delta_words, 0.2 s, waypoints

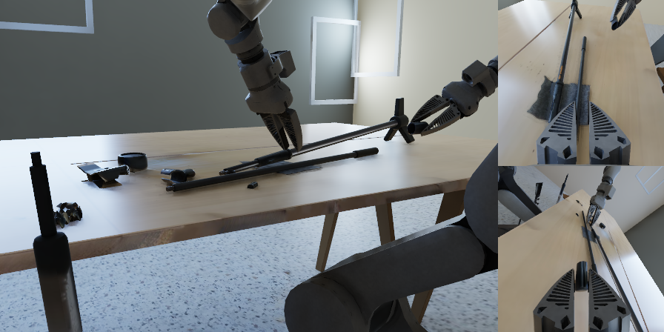R 465 111 1225, -82 56 -15, -50 -57 65, 33. L 100 139 1056, 39 82 42, 74 0 -68, 29. Camera 206, 0 18 98, 100 0 0

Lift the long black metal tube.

R right 0 close 33 L right 6 up 5 away 23 cw 4 open 2
